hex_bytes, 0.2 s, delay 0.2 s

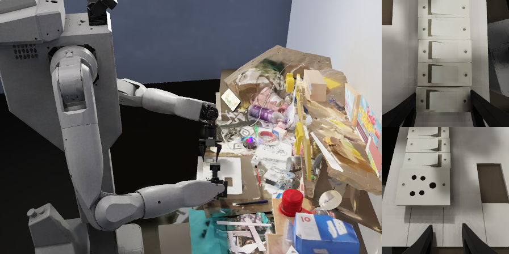R 100 1290 1419, 5 69 73, 100 -1 -6, 31. L 86 1279 1608, -3 86 -51, -100 0 5, 55. Base. Camera 1307, 0 56 83, 100 0 0

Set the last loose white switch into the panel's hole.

7FB800805800800800A8B7F47FE8008027F37F7461800800800
